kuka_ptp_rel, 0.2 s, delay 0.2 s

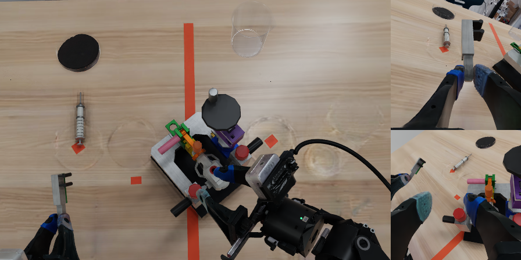R joints -12 41 -22 114 45 19 -21, 246 -28 204, 52 78 -35, 73 -61 -29, 36. L joints 35 -23 7 82 -37 -13 -34, 221 205 101, 97 -13 -18, -5 -93 35, 10. Camera 129 -4 816, 30 -1 -95, -4 -100 0

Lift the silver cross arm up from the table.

R: PTP_REL {A1 2.47, A2 -3.89, A3 -2.61, A4 -0.26, A5 -0.72, A6 -4.17, A7 -3.53}
R: GRIP(35.9)
L: PTP_REL {A1 -0.34, A2 0.73, A3 0.57, A4 0.38, A5 -0.17, A6 -0.87, A7 -1.02}
L: GRIP(0.0)
